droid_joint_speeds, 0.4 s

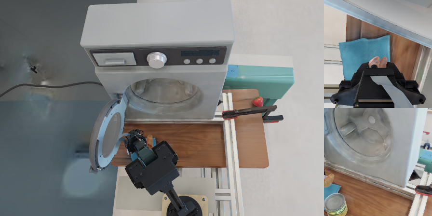R joints 38 17 39 0 23 -62, 231 170 67, 15 9 -99, 98 15 16, 27. Camera -2 0 923, 41 10 -91, 5 -99 -9

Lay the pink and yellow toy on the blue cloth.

[0.07, 0.27, -0.01, 0.02, -0.24, 0.03, 0.68]
